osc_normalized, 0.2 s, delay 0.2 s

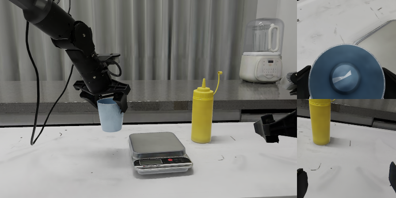R 179 -284 136, 94 5 -33, 11 -98 15, 99. L 335 97 138, 51 -27 -82, -47 -88 0, 75. Camera -285 19 291, 98 -4 -21, -4 -100 0

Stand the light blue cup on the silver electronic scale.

[0.000, 0.000, 0.000, 0.000, 0.000, 0.000, -1.00, 0.003, -0.179, 0.009, -0.009, 0.002, -0.090, -0.30]
